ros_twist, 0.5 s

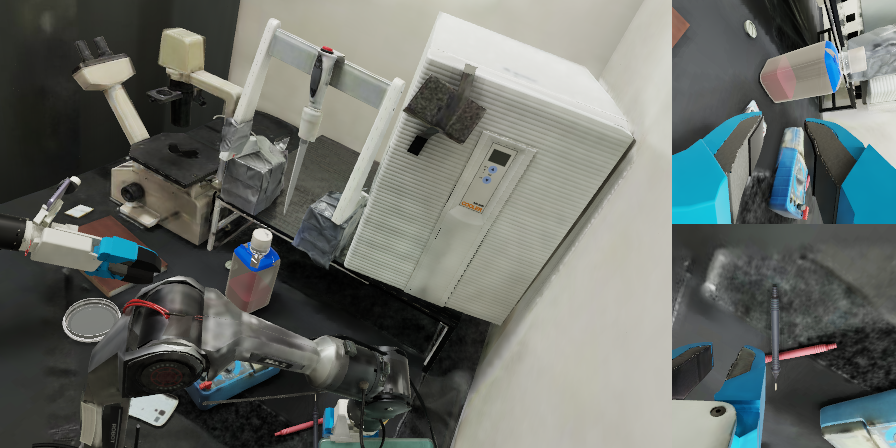R 296 -513 64, 36 2 -93, -43 89 -14, 27. L 350 -49 117, 68 -64 -37, 4 -46 89, 33. Camera -220 -494 806, 81 19 -56, 39 -88 28

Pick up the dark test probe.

right_twist: {linear: {x: 0.000, y: 0.000, z: 0.000}, angular: {x: 0.00, y: 0.00, z: 0.00}}
right_gripper: {position: 0.026}
left_twist: {linear: {x: -0.003, y: -0.077, z: 0.005}, angular: {x: -0.08, y: -0.38, z: -0.17}}
left_gripper: {position: 0.034}
